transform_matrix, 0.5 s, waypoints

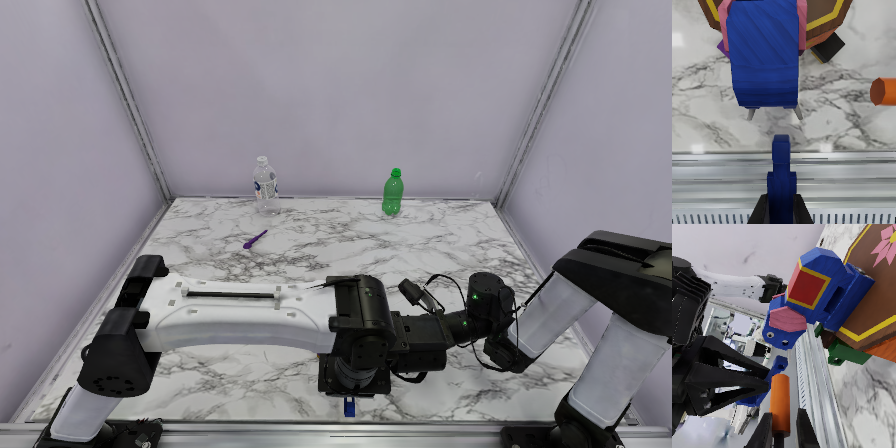R 139 -112 117, -21 97 -8, 37 0 -93, 11. L 68 -28 120, 22 3 -98, -2 -100 -3, 16. Camera -174 1 659, 77 -1 -64, 0 -100 1
right matrix: 0.906 0.366 -0.214 0.139 0.229 0.001 0.973 -0.112 0.356 -0.931 -0.082 0.117; gripper: 0.011
left matrix: 0.976 -0.020 0.218 0.068 -0.027 -0.999 0.029 -0.028 0.217 -0.034 -0.976 0.120; gripper: 0.016

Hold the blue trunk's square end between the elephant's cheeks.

right matrix: 0.906 0.366 -0.214 0.139 0.229 0.002 0.973 -0.112 0.356 -0.931 -0.082 0.117; gripper: 0.000
left matrix: 0.971 -0.019 0.239 0.076 -0.022 -1.000 0.011 -0.026 0.239 -0.016 -0.971 0.126; gripper: 0.000
